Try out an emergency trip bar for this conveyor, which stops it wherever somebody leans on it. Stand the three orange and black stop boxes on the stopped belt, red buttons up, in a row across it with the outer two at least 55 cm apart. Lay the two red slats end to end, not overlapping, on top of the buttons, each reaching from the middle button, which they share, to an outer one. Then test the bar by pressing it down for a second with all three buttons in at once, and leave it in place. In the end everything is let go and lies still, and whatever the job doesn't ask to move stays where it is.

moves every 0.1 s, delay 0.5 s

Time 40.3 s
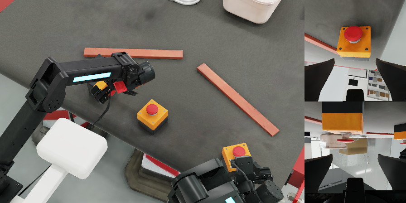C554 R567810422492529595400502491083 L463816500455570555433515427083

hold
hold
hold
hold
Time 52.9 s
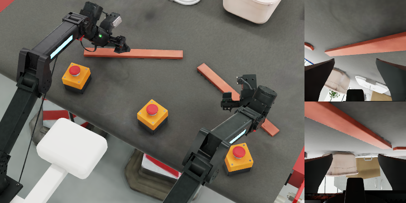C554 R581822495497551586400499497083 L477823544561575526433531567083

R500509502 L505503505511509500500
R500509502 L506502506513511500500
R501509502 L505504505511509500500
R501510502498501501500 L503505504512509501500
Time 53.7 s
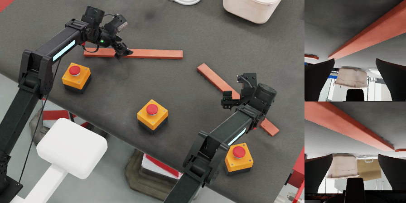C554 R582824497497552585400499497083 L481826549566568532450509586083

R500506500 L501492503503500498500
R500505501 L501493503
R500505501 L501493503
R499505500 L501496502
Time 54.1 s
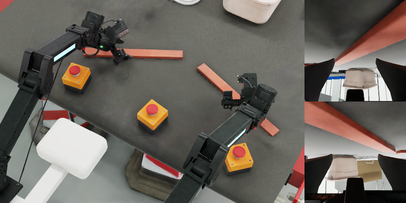C554 R582825497497553585400498498083 L481830548568566532458499591083

R500503500
hold
hold
hold
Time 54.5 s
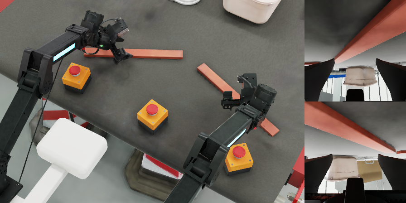C554 R582826498497553585400498498083 L481828549569564533458497591083

hold
R501509501 L500507501
R502517502 L500515503
R501520501 L500520503
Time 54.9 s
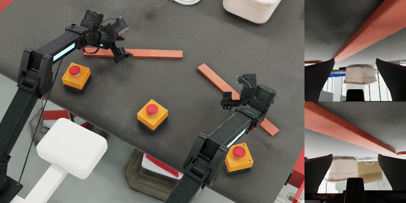C554 R582826498497554584400498498083 L481828549569564534459497591083

R501517500 L499523501
R501509501 L500515501
R501505501 L501509501
R495502495501494499486 L501507496500503500486
R488500489500489499487 L500507491499506501486
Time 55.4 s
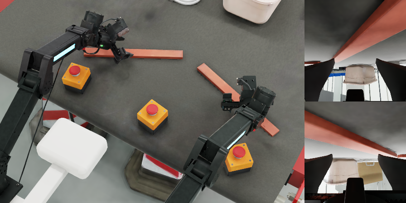C554 R582832498497554584400497498083 L481831550570563534459497591083

R483501484499486499479 L499507487499508501479
R480501483500485500485 L499507486499508501485
R478501484500484500478 L500504487500507501478
R477501484500484501484 L501504485499508501485
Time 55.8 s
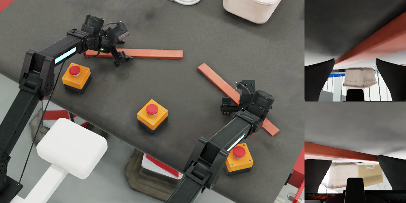C554 R582835498495553585400497496078 L482834550570563534459497591077

R485500489499489500471 L501504489499506501472
R492500494499495500478 L501503493499503501478
R496500497499498500487 L499503497499500501485
R497500498499499501487 L500504497499500501486
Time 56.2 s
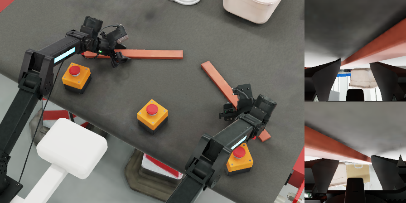C554 R576835493482553583402499480050 L481835546572563528467496594050

R497500499499499501487 L500504498499500501486
R498500499 L500504498499500501486
R498494499 L500497498
R498487500 L500491498
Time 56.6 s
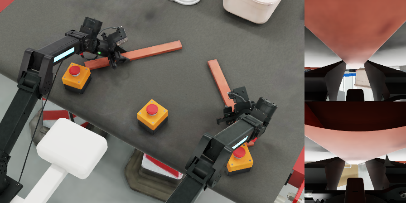C554 R573835491476553581404499472035 L481835544574563524472497596035

R498473500 L500476498
R500458501 L501461500
R501447503503499498490 L502450502
R501446504504499498490 L503447504503501498490
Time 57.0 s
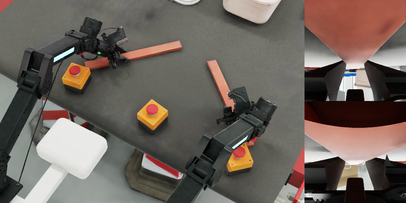C554 R573835490475554580404498471035 L481835544574563524472497596035

R501465503503499499490 L502466502
R501483501 L501485500
R500493500 L501495500
R500493501 L502495501
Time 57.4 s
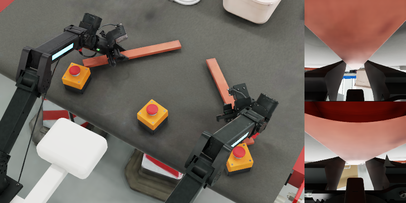C554 R572825489474556579404497471035 L481826542572565522471499596035

R501491502 L502494502
R501491502 L502494502
R501491502 L502494502
R501492502 L502496501
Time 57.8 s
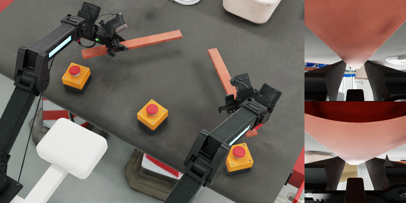C554 R572818490474555579404497471035 L481818543572565523471499596035

R500495502 L501497501
R500498501
hold
hold
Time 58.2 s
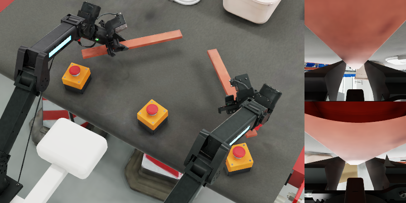C554 R572818490474555580404497471035 L481818543573565523471498596035

hold
hold
R498502491498496498490 L495502493500504503490
R495504482496492496490 L491505486500509505490
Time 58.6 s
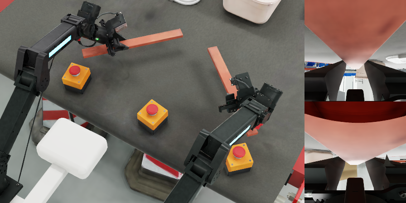C554 R572816490474554580405498470035 L481817543573564523472498596035

R491502471494487495490 L485506477500514507490
R488501465493484494490 L482504472500517507490
R484497462494481495490 L480502468500519507490
R482494461495480496490 L479502466499519506490
R486496474497487499490 L487502475498513504490
R486495474498487500490 L488499474497513502490
R483493469498485500490 L485496469497516502490
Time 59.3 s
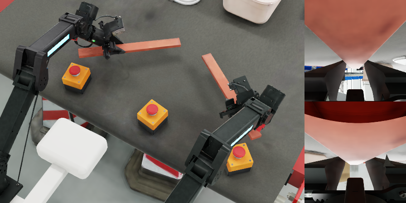C554 R570816482467560573409502458035 L476818537572569513487494599035

R485495474498488502490 L488495475497513501490
R484493473499487502490 L486492473497513500490
R480493468500485503490 L483490468498516499490
R483495475499489504490 L488492472497513499490
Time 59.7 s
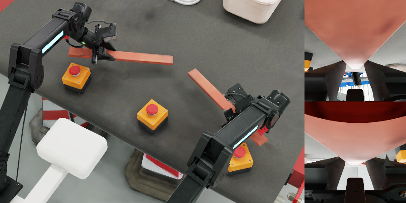C554 R565814472458564564419506441035 L470819528569572500506494600035

R485494479500490504490 L489491471496513498490
R482495477501489504490 L487489465495516497490
R484496480500491505490 L490489470495512497490
R487496483501493505490 L492489471496511496490
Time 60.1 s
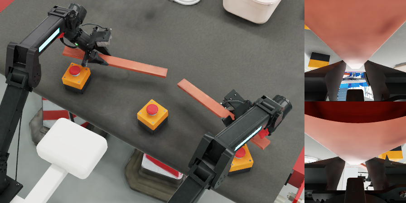C554 R560811462448565555431506428035 L464816520567573488524493597035

R485496483501492505490 L492489470496511495490
R487498486499494505490 L494492474495508496490
R487498487500495505490 L497495478495506497490
R486499486501495505490 L499498478495506497490
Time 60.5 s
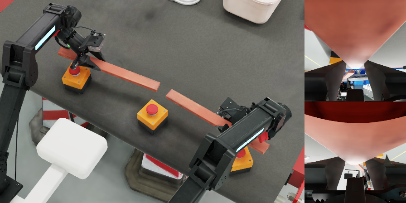C554 R556809456441563550440507420035 L460812511566571476539494592035

R485502487500495505490 L502502478495505497490
R485503490500496505490 L505504481495503498490
R488505493499498505490 L505506487496502499490
R492507496499499504490 L502506491496501499490
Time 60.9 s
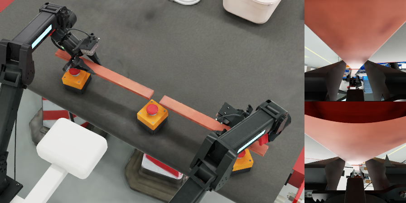C554 R553809452436561547446509416035 L457810505567568470548491587035

R494506498498499503490 L500506492496500500490
R494505498498500504490 L499506492495500500490
R494507497497500504490 L499506492495500501490
R494509496497500504490 L499507492495499501490
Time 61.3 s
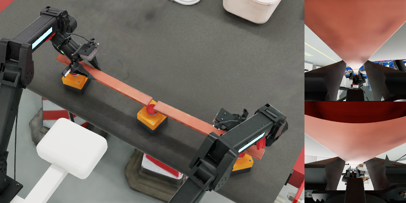C554 R550811449433559545450510414035 L458812501567566466552490585035

R494509496497500504490 L499508492495499501490
R494509496497500504490 L499507492495500501490
R494507496497500504490 L498505492495500501490
R494506495496500504490 L498505492495500501490
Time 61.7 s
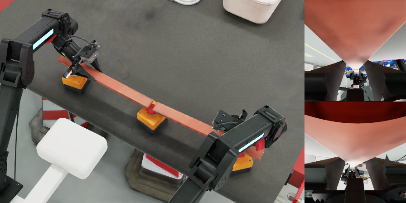C554 R550812449433558546451511414035 L459814501567566466553489584035

R494505495496500503490 L498504492495500502490
R494504495496500503490 L498504492495500502490
R495504495496499503490 L498504492495500502490
R495503495496499503490 L498504492495500502490
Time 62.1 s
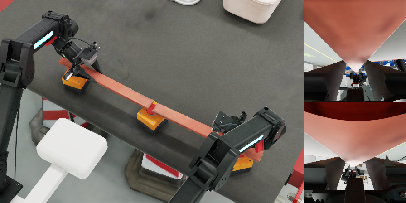C554 R550814450433558546451512414035 L459815501568565466552489584035

R495503495496500503490 L498504492495500502490
R496502497498500502490 L498503494497500502490
R498501498 L498503496
L498503498
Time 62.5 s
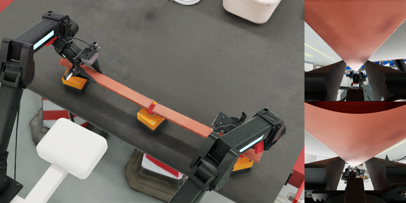C554 R550814450432557546451511414035 L459815501568565466552489585035

L498503499
L498503499
L498503499
L498502499
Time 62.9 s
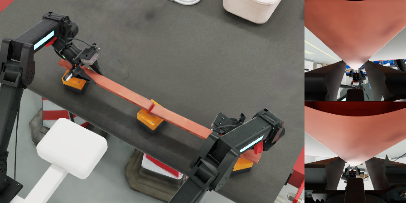C554 R548815449431556545450508414035 L459816499569563464552492585035

L498502500
L498502500
L498502500
L499502500
L499502500
L498502500
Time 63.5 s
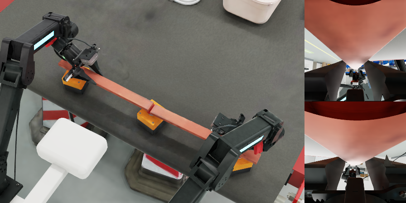C554 R548815448431556545450507414035 L459816499568563464552493585035

L499502500
L499502501
L499502501
R501500500499500499514 L499502501500500500514
R501500500499500499505 L499502501500500500505
L502498501
R500497503 L507488501499498493500
R500497502 L507488501499498493500
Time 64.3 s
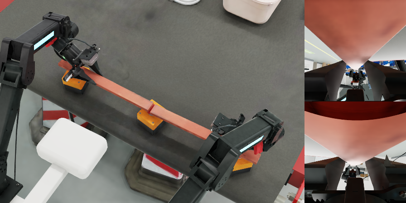C554 R548815448431556545450507414035 L459816499568564464552493585035

R499498502 L506490501500499495500
R499498502 L503494501500499497500
R500493501 L502491501
R500488501 L501487501
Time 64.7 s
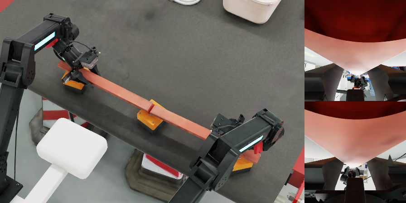C554 R548816448431559543451507413040 L457819499564568463554496584040

R500483500500500501509 L500482500500500499509
R499481499500500501509 L500479500500500499509
R494488500500500501466 L506487497500500500465
R491495503500500500462 L511496495500500500461
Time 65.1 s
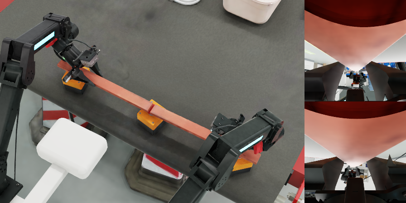C554 R548815448431558544451507413040 L458817499567565463552494585040

R490500506500500500476 L515502493499500500475
R490501507500500500495 L515503494499500500494
R494505504 L509506497
R499509502 L504509499
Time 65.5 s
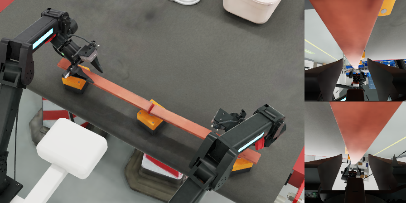C554 R548809448431557544451507413034 L458810499567564464552493585034

R501507501 L501508500
R501507500 L500508501
R500509500 L500509501
R501510500 L499511500
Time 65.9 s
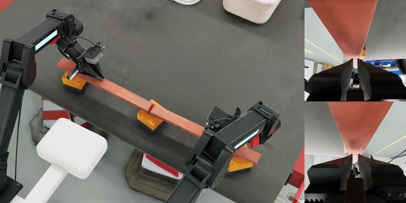C554 R544810450430557544451507413010 L463812497567564463553493585008

R501512500 L499514500
R501514499 L498517501501500503500
R502517498 L497519500501501504500
R502516498498499498500 L496518500501501505500
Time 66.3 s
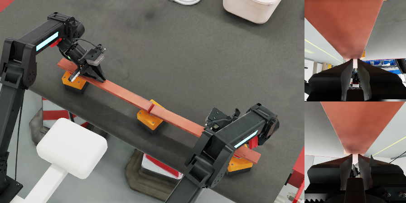C554 R544812451431557544451507413010 L464813497568563463552493585008

R502514497498499497500 L496516500501501505500
R502513497498499497500 L496515500501501505500
R503513496497498496500 L496515500501501506500
R503513496497498496500 L496515500501501506500
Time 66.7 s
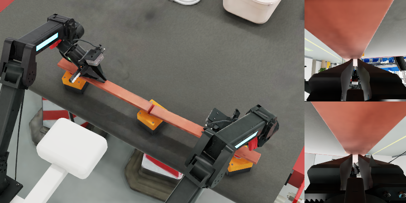C554 R544813451430555546450508414010 L464814497571560463551492585008

R503513496497498496500 L496515500501501505500
R503512496497498496500 L496514500501501505500
R502511496497499497500 L496511500501501505500
R502509496497499497500 L496507500501501504500
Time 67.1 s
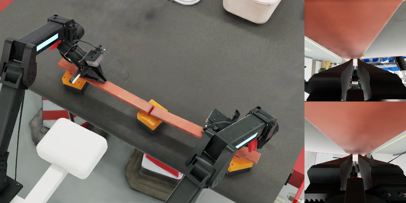C554 R544813452430553547449508414010 L465814497571560463551492585008

R502507496497499497500 L496507500501501504500
R502505497498499498500 L496507500501501504500
R502505496 L496507500500501504500
R502505497 L496507500500501504500
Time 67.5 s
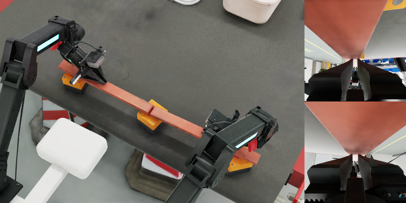C554 R544814452430554546450508414010 L465816497570561464552492585008

R502505497 L496507500501500504500
R502505497 L496507500501500504500
R502505496 L496507500501501504500
R502504496 L496507500501501504500
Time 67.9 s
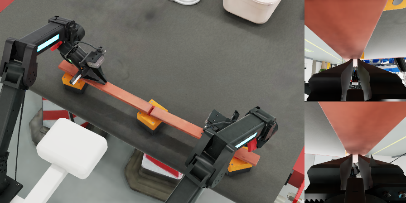C554 R544815452430555546450508414010 L465816497570561463552492585008

R502505497 L496507500501501504500
R502505497 L496507500501501504500
R502505497 L496507500501501504500
R502505496 L496507500501501504500
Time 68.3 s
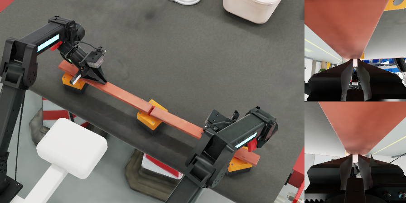C554 R544815452430555546450508414010 L465816497570561463551492585008

R502505496 L496507500501501504500
R502499497 L496501500501501504500
R502493496 L496495500501501504500
R501485497 L496487500501500503500
R500476498 L496479499
R498464496501503502540 L495467497499496500540
R495455494502505503540 L494458494499493498540
R491442492504507505540 L495445489499490495540
R488434492505507507540 L495438488499489493540
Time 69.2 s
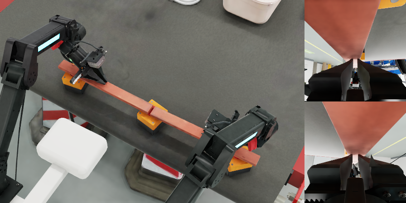C554 R544814451431558544451507413010 L464815497568564463553493585008

R489450497505506507528 L499454492499492492530
R491470502505504508511 L504474496498496492513
R492481506505503508500 L506486498497499493500
R493482507506503507500 L506485498498499493500
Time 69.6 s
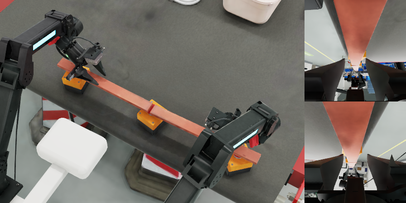C554 R545805446435563542450507413056 L461806494566568468548494587054

R493482507506503507500 L506483498498499492500
R494481507506503507500 L507483498499499492500
R494481507506502506500 L505485498499499494500
R495486505505502505500 L504490499499500496500
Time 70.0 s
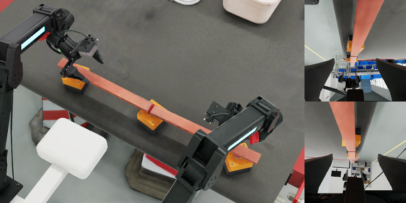C554 R544797444436563544448507415083 L459798493568568473543494590083

R497492503503501503500 L502495499
R499496502 L501497500
R500498501
hold
